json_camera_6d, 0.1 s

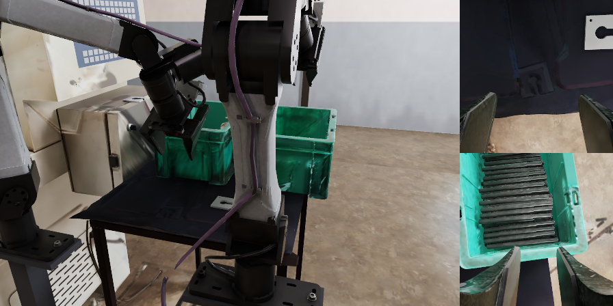R 161 -166 772, 35 25 90, 91 15 -39, 32. L -118 -7 775, 19 61 77, 92 17 -36, 74. Camera 424, -1 -93 -37
{"right": {"position": [0.161, -0.166, 0.772], "rotation": [0.233, -0.957, 0.173, 0.908, 0.150, -0.392], "gripper": 0.032}, "left": {"position": [-0.118, -0.007, 0.775], "rotation": [0.347, -0.774, 0.530, 0.919, 0.168, -0.356], "gripper": 0.074}}

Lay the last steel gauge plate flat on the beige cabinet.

{"right": {"position": [0.163, -0.153, 0.765], "rotation": [0.211, -0.953, 0.219, 0.932, 0.128, -0.340], "gripper": 0.032}, "left": {"position": [-0.076, 0.007, 0.785], "rotation": [0.293, -0.811, 0.506, 0.936, 0.134, -0.326], "gripper": 0.074}}
